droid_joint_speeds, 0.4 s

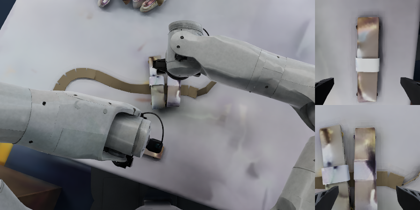R joints 4 -58 -10 -99 166 18 -77, 430 -61 141, 18 -1 -98, -6 -100 0, 67. L joints -45 -71 49 -136 -83 41 -13, 223 70 132, 1 0 -100, -95 31 -1, 80. Camera 149 3 869, 24 -1 -97, 0 -100 0

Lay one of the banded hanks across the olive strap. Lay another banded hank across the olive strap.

[-0.23, -0.15, -0.12, 0.35, -0.27, 0.11, 0.29, 0.26, 0.43, -0.14, 0.19, 0.16, 0.11, -0.10, 0.34, 0.00]
